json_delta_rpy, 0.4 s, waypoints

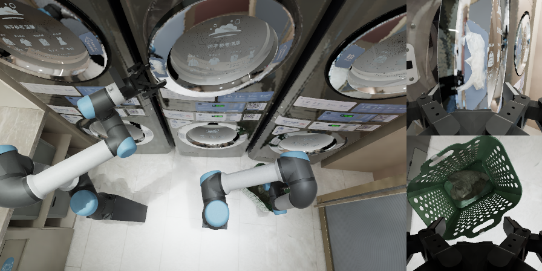R 238 -764 527, 0 0 -100, -95 -32 0, 85. L 457 -58 1479, 58 -81 0, -81 -58 0, 85. Camera -64 -263 2198, 37 3 -93, 8 -100 0

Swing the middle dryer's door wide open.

{"right": {"rotation": {"roll": 0.1, "pitch": 0.0, "yaw": 0.0}}, "left": {"position": {"x": -32.2, "y": -9.7, "z": -0.9}, "rotation": {"roll": 0.1, "pitch": 0.1, "yaw": -0.2}}}
